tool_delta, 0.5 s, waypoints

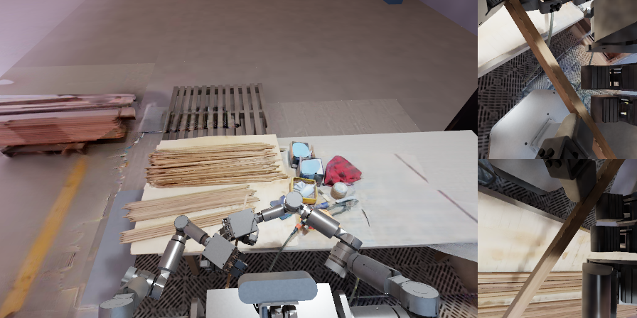R -25 1067 491, -8 100 1, 97 8 -21, 10, tips -61 -80 125, -60 -96 120, -34 -105 112, -5 -90 65. L -30 1060 357, 21 98 -5, 95 -22 -22, 7, tips -57 97 113, -56 112 111, -27 121 112, -11 105 33. Camera 1239, -1 74 67, 100 1 0

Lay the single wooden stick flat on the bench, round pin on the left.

R500499498501501500496m501505494r500500500 L500500500500500500499t500499501i500499500m500499500r500500499
